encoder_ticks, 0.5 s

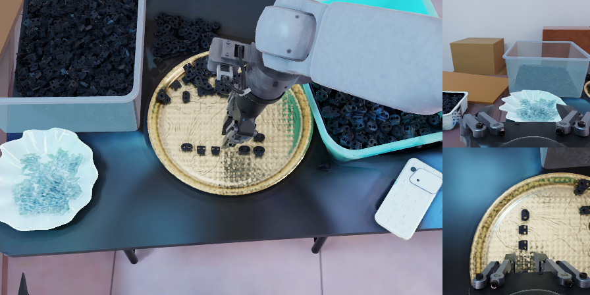R joints 38 55 -103 70 65 -25 -46, 566 -197 47, 6 29 -95, 94 -33 -4, 27. L joints 100 -76 -32 -129 -11 14 2, 416 194 144, 95 -18 -25, -18 -98 2, 90. Camera 165 -58 915, 40 -13 -90, -31 -95 0
2475,2675,872,2848,2790,1766,1529,27,3191,1178,1682,577,1918,2207,2069,90

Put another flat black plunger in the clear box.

2443,2695,876,2828,2796,1774,1547,28,3191,1178,1682,577,1918,2207,2069,90
